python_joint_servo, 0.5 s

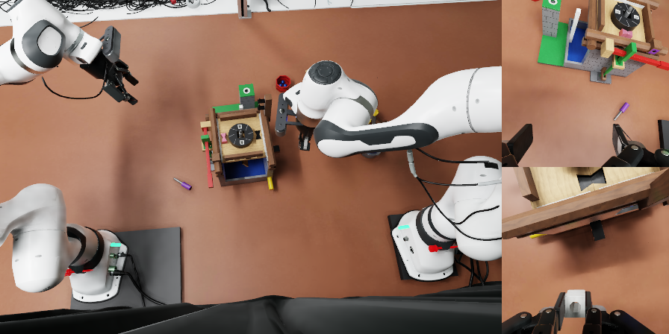R joints 74 -8 -20 -141 -2 134 -24, 273 -149 198, -2 2 -100, 98 -19 -2, 26. L joints -83 -25 71 -133 -10 120 70, 433 350 275, -20 -50 -84, -95 -10 29, 88. Camera -165 28 1171, 35 -1 -94, -6 -100 -1
right.servo_j([1.286, -0.140, -0.347, -2.458, -0.037, 2.338, -0.413])
right.gripper.move(0.026)
left.servo_j([-1.456, -0.438, 1.240, -2.319, -0.173, 2.098, 1.230])
left.gripper.move(0.088)

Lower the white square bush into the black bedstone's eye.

right.servo_j([1.323, 0.045, -0.304, -1.987, 0.004, 2.042, -0.502])
right.gripper.move(0.000)
